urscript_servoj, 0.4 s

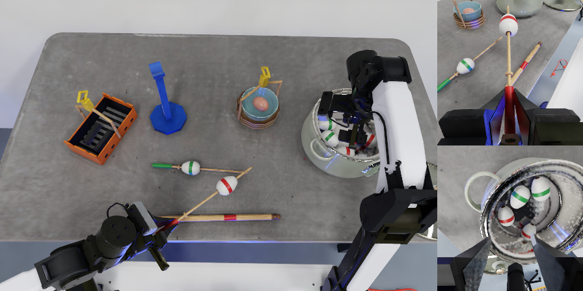R joints -1 111 117 -90 12 -72, 378 -349 188, 5 -22 -98, 94 -33 12, 57. L joints -57 37 26 -25 -4 -1, 151 96 132, 47 -64 -61, -80 -60 0, 13. Camera -6 -1 852, 45 -1 -89, 1 -100 2
servoj([-0.0111, 1.9344, 2.0394, -1.5743, 0.2025, -1.2540]) # right
rq_move(90) # right
servoj([-1.0005, 0.6489, 0.4575, -0.4384, -0.0661, -0.0109]) # left
rq_move(218) # left

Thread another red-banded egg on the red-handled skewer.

servoj([-0.1291, 2.0780, 2.1674, -1.5539, 0.2695, -1.1815]) # right
rq_move(88) # right
rq_move(255) # left
